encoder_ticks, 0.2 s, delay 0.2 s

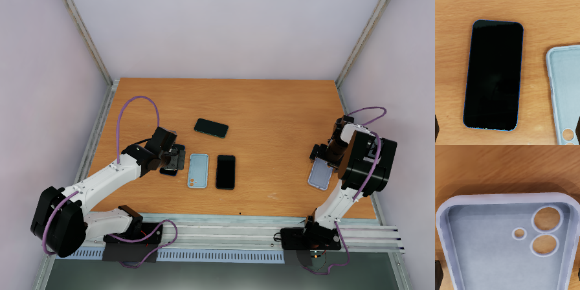R joints -21 104 61 -47 0 7, 289 -410 15, 1 -1 -100, -45 -90 0, 92. L joints -31 65 41 -36 -12 -21, 254 199 110, 52 -7 -85, -11 -99 1, 91. Camera -197 4 928, 53 2 -85, 3 -100 0
1811,3228,2744,1516,2047,2128,92,1699,2785,2509,1637,1913,1811,91

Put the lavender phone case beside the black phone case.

1811,3229,2744,1516,2048,2125,92,1736,2687,2362,1841,1907,1901,92
